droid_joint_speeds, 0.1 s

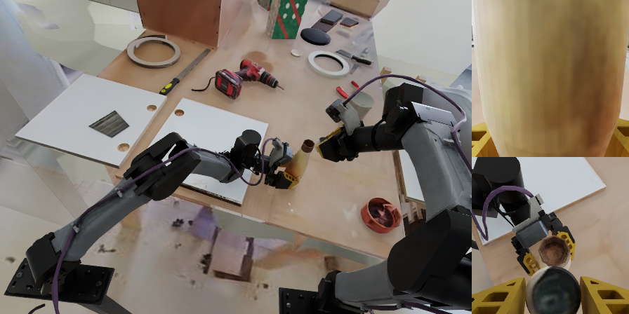R joints -9 84 80 -62 -36 -52, 335 -268 239, 42 53 -73, 78 -63 -1, 36. L joints -46 157 109 43 50 4, 359 -248 67, -11 -99 -6, -99 11 0, 56. Camera -119 -17 706, 62 -5 -78, 8 -99 13

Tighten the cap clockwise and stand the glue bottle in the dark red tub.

[0.22, 0.07, 0.04, 0.16, 0.11, 0.25, 0.78, 0.00, 0.00, 0.00, 0.00, 0.00, 0.00, 0.63]
